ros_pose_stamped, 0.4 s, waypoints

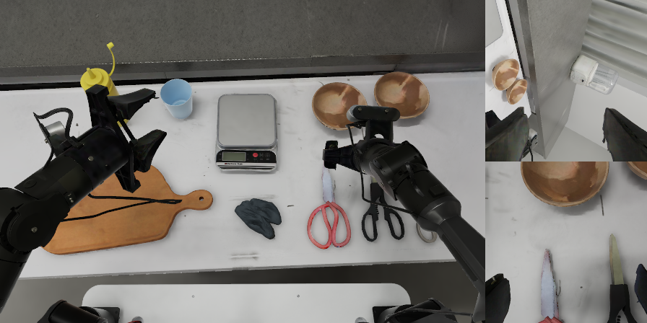R 319 -226 142, 49 -1 -87, -4 -100 -1, 99. L 276 130 377, 78 -51 -36, 46 7 89, 59. Camera -3 -4 863, 39 1 -92, -1 -100 -1
right_pose: {position: {x: 0.3189, y: -0.2259, z: 0.1416}, orientation: {x: -0.968, y: 0.021, z: -0.251, w: 0.000}}
right_gripper: {position: 0.0986}
left_pose: {position: {x: 0.2765, y: 0.1301, z: 0.3767}, orientation: {x: 0.657, y: 0.501, z: 0.186, w: 0.532}}
left_gripper: {position: 0.0585}

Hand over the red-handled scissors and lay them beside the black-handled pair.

right_pose: {position: {x: 0.2917, y: -0.2869, z: 0.2344}, orientation: {x: -0.939, y: 0.022, z: -0.343, w: -0.001}}
right_gripper: {position: 0.0992}
left_pose: {position: {x: 0.2765, y: 0.1301, z: 0.3769}, orientation: {x: 0.657, y: 0.501, z: 0.187, w: 0.532}}
left_gripper: {position: 0.0597}
